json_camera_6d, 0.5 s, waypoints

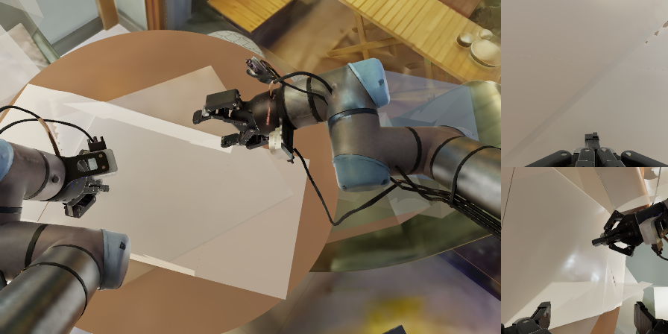R -80 -69 671, -87 18 46, -49 -42 -76, 87. L -305 41 721, 11 15 98, 18 -98 13, 0. Camera 751, 18 -44 -88
{"right": {"position": [-0.080, -0.069, 0.671], "rotation": [-0.054, 0.887, -0.458, -0.490, -0.423, -0.762], "gripper": 0.087}, "left": {"position": [-0.305, 0.041, 0.721], "rotation": [-0.978, -0.165, 0.130, 0.182, -0.975, 0.126], "gripper": 0.000}}

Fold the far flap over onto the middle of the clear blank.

{"right": {"position": [-0.097, -0.036, 0.690], "rotation": [-0.055, 0.887, -0.458, -0.549, -0.410, -0.729], "gripper": 0.088}, "left": {"position": [-0.306, 0.042, 0.722], "rotation": [-0.977, -0.165, 0.136, 0.183, -0.974, 0.133], "gripper": 0.000}}
